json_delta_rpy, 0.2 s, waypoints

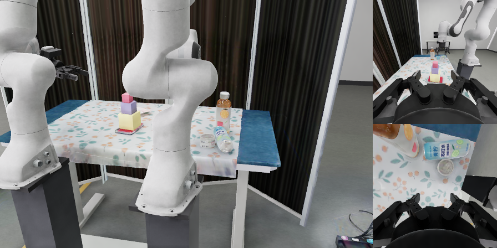R 337 -209 120, -1 -1 -100, -97 -24 1, 85. L 384 287 245, 6 -97 -23, -100 -6 0, 85. Camera -744 -488 519, 90 23 -37, 25 -97 0

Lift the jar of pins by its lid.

{"right": {"position": {"x": -7.7, "y": -32.6, "z": -11.2}, "rotation": {"roll": 0.1, "pitch": -0.1, "yaw": 2.0}}, "left": {"position": {"x": 0.1, "y": 0.0, "z": -0.1}, "rotation": {"roll": 0.1, "pitch": 0.0, "yaw": 0.0}}}
